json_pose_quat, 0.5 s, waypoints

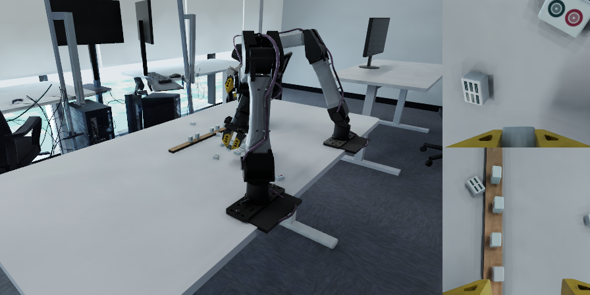R 450 -141 166, 20 62 -76, 96 3 28, 38. L 232 139 56, 27 19 -94, -89 -33 -32, 15. Camera -396 932 476, 60 -70 -39, -76 -65 0
{"right": {"position": [0.450, -0.141, 0.166], "rotation": [0.136, -0.621, -0.703, -0.319], "gripper": 0.038}, "left": {"position": [0.232, 0.139, 0.056], "rotation": [0.157, -0.814, 0.556, -0.058], "gripper": 0.015}}

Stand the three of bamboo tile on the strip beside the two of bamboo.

{"right": {"rotation": [0.136, -0.621, -0.703, -0.318], "gripper": 0.039}, "left": {"position": [0.286, 0.102, 0.082], "rotation": [0.143, -0.862, 0.407, -0.266], "gripper": 0.009}}
